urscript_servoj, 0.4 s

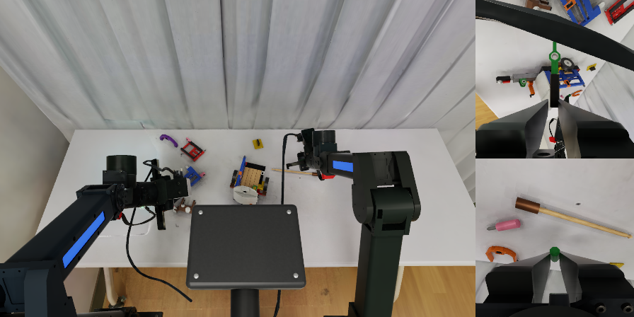R joints 2 133 76 0 -4 -9, 514 -213 47, 55 8 -83, -22 97 -5, 11. L joints 3 87 45 -23 36 83, 324 168 182, 39 -56 -73, 92 17 36, 11. Camera 21 13 852, 52 1 -85, 2 -100 0
servoj([0.0424, 2.3269, 1.3228, 0.0032, -0.0743, -0.1593]) # right
rq_move(220) # right
servoj([0.0500, 1.5159, 0.7899, -0.4089, 0.6357, 1.4476]) # left
rq_move(222) # left

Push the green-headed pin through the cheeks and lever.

servoj([0.0459, 2.0529, 0.9483, -0.0380, -0.3938, -0.6320]) # right
rq_move(255) # right
servoj([-0.2114, 1.8619, 1.0103, -0.4868, 0.8759, 1.4334]) # left
rq_move(255) # left
